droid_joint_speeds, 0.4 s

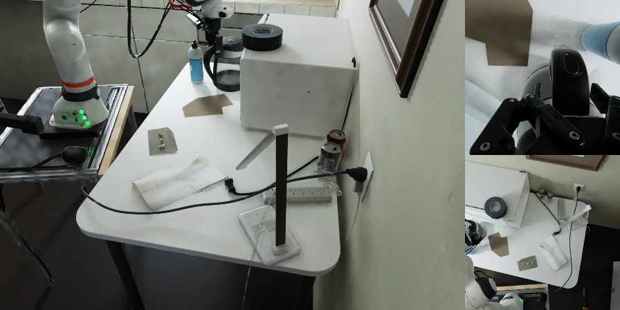R joints 24 16 5 -119 -4 135 9, 516 272 174, -1 0 -100, -35 94 0, 70. Camera 497 -1176 795, 5 76 -64, 100 -7 0

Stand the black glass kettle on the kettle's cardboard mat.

[0.01, -0.01, -0.01, -0.02, -0.01, 0.02, 0.01, 0.71]
